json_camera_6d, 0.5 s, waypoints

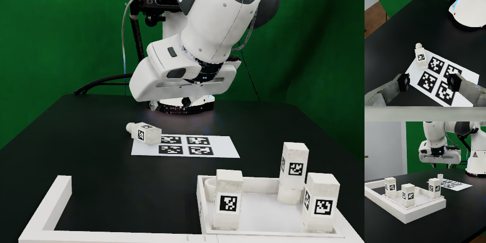R -19 -37 800, -38 58 73, 84 -11 52, 58. Camera 289, 5 -96 -28
{"arm": {"position": [-0.019, -0.037, 0.800], "rotation": [-0.381, -0.810, 0.445, 0.845, -0.110, 0.524], "gripper": 0.058}}

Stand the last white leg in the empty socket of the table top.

{"arm": {"position": [-0.038, -0.028, 0.822], "rotation": [-0.463, -0.843, 0.274, 0.707, -0.165, 0.688], "gripper": 0.059}}
